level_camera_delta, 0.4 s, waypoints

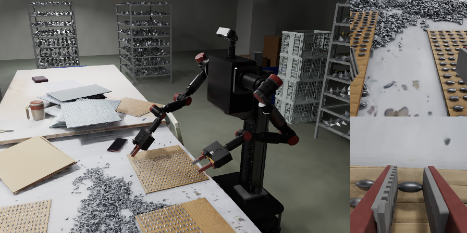R -256 852 1673, -61 75 -26, -39 1 92, 18. L 110 746 1333, -86 42 -30, -35 -3 94, 70. Camera 888, 0 34 94, 100 0 0

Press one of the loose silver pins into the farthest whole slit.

R498504495500500500497 L501502500
